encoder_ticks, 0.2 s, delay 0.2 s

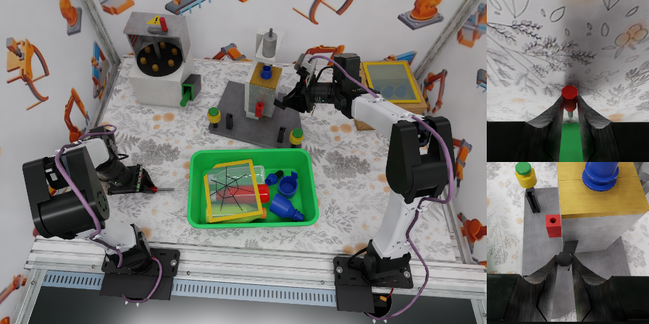R joints 14 114 81 -1 -52 -28, 462 -71 151, 31 88 -36, 94 -34 -1, 17. L joints 24 87 41 -44 9 -71, 209 331 12, 2 -16 -99, 100 7 1, 16. Camera -131 35 850, 47 1 -88, 5 -100 1
2209,3341,2964,2036,1454,1734,17,2316,3038,2510,1543,2153,1242,16

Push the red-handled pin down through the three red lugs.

2217,3349,2973,2035,1461,1734,2,2316,3010,2532,1458,2141,1236,0
